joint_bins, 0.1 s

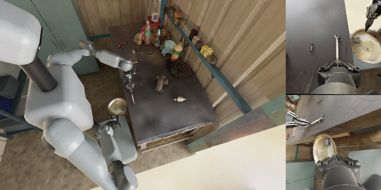R joints -11 37 -91 125 114 25 22, 223 27 -37, 32 64 -70, 0 -74 -68, 5. L joints 10 -32 41 -97 -6 20 63, 406 181 14, -2 -40 -92, -99 14 -4, 8. Camera 274 -469 995, 19 51 -84, 94 -35 0

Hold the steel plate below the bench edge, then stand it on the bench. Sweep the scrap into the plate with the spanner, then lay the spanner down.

128 128 128 128 128 128 128 0 129 129 128 127 128 128 127 0
